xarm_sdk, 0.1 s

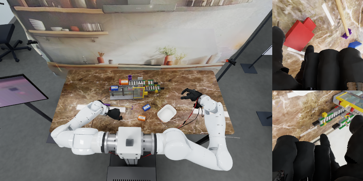R 400 -384 271, 13 93 -33, -84 28 47, 51, tips -8 -107 213, 5 -178 200, -24 -127 100, -12 -128 91, 9 -120 81. L 338 147 18, 26 -4 -97, -7 -100 2, 52, tips -41 111 206, -23 172 201, -28 125 101, -16 123 93, 2 118 86. Camera -164 -33 1264, 53 1 -85, 3 -100 0
right.set_servo_cartesian([399.8, -384.1, 271.2, 125.4, 54.7, -157.7])
right.set_gripper_position(451)
right.move_thumb(-8.1, -107.1, 213.4)
right.move_index(5.0, -178.4, 199.8)
right.move_middle(-24.2, -126.9, 99.8)
right.move_ring(-12.5, -128.5, 91.3)
right.move_little(8.7, -120.0, 81.5)
left.set_servo_cartesian([338.2, 146.9, 17.6, 178.6, -15.1, -3.5])
left.set_gripper_position(444)
left.move_thumb(-40.7, 111.2, 206.1)
left.move_index(-23.3, 172.2, 201.0)
left.move_middle(-28.4, 125.4, 100.6)
left.move_ring(-16.3, 122.6, 92.8)
left.move_little(2.3, 117.7, 86.5)

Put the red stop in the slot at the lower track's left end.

right.set_servo_cartesian([399.8, -384.3, 271.2, 125.4, 54.7, -157.6])
right.set_gripper_position(445)
right.move_thumb(-8.2, -107.0, 213.4)
right.move_index(4.9, -178.5, 199.8)
left.set_servo_cartesian([338.5, 146.9, 10.9, 178.7, -15.1, -3.2])
left.set_gripper_position(421)
left.move_thumb(-41.9, 110.3, 206.1)
left.move_index(-23.0, 171.7, 200.9)
